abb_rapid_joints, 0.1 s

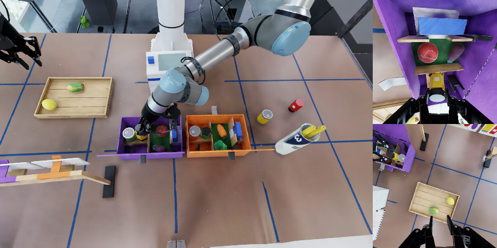R joints 61 -100 138 -102 127 19, 349 -508 296, 1 0 -100, 32 -95 1, 40. L joints -32 -153 -53 -140 -111 194, 535 -153 97, 15 -50 -85, 98 -2 18, 47. Camera 850 -8 793, -43 7 -90, 7 100 5
T_ROB_R: MoveAbsJ [61.4,-99.8,138.4,-102.3,126.7,19.4], vmax, fine, tool0;
T_ROB_R: g_MoveTo 40.1;
T_ROB_L: MoveAbsJ [-31.7,-153.0,-52.9,-139.8,-111.4,193.5], vmax, fine, tool0;
T_ROB_L: g_MoveTo 47.3;

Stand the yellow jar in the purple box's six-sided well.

T_ROB_R: g_MoveTo 40.2;
T_ROB_L: MoveAbsJ [-31.6,-153.1,-52.2,-140.3,-111.3,193.6], vmax, fine, tool0;
T_ROB_L: g_MoveTo 7.1;
